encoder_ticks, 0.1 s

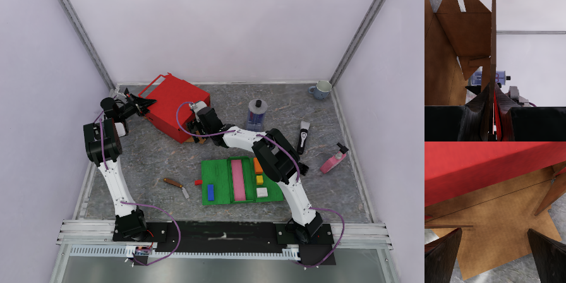R joints 43 130 91 3 9 3, 443 85 41, 67 44 -60, 57 -82 3, 86. L joints 18 137 80 56 65 -89, 539 302 124, 68 -73 -1, 0 -1 100, 3. Camera -153 -5 970, 50 4 -87, 2 -100 -4
2535,3532,3080,2078,2145,2088,86,2254,3606,2964,2685,2789,1034,3

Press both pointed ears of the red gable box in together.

2531,3532,3089,2076,2151,2089,86,2254,3606,2964,2685,2789,1034,0
